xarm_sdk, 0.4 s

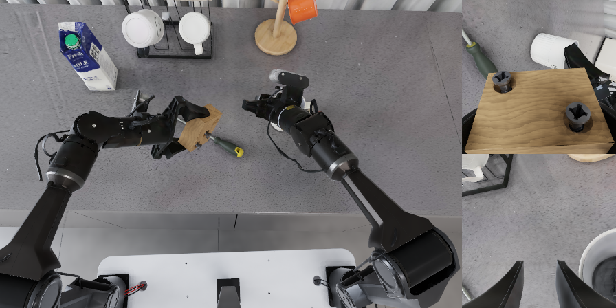R 430 -100 122, 68 29 -68, 3 -93 -37, 27. L 340 69 175, 28 -77 -57, 41 -44 80, 88. Camera 66 1 789, 33 -2 -94, -3 -100 1
right.set_servo_cartesian([430.2, -100.4, 121.5, -151.4, -39.6, -17.5])
right.set_gripper_position(233)
left.set_servo_cartesian([340.3, 68.9, 174.5, 125.5, 11.4, 27.8])
left.set_gripper_position(752)

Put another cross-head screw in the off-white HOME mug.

right.set_servo_cartesian([358.6, -30.7, 145.4, -110.5, -47.9, -35.8])
right.set_gripper_position(242)
left.set_servo_cartesian([340.2, 68.9, 174.4, 125.6, 11.4, 27.7])
left.set_gripper_position(402)
